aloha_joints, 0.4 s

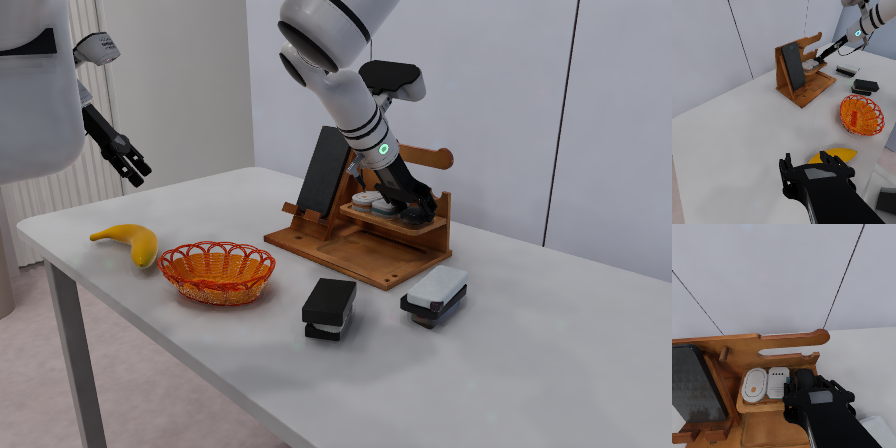R joints 46 103 -131 -71 13 54 68, 523 -160 90, 64 -1 -76, -2 -100 -1, 47. L joints 8 -70 113 112 113 41 -157, 292 252 119, 44 -37 -82, -65 -76 0, 61. Camera -152 -612 371, 69 63 -35, 67 -74 0
[0.148, -1.220, 1.975, 1.950, 1.964, 0.718, -2.737, 0.98, 0.795, 1.800, -2.281, -1.232, 0.232, 0.950, 1.186, 0.76]

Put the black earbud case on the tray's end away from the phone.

[0.148, -1.220, 1.975, 1.950, 1.964, 0.718, -2.737, 1.00, 0.770, 1.771, -2.281, -1.340, 0.233, 1.020, 1.196, 0.75]
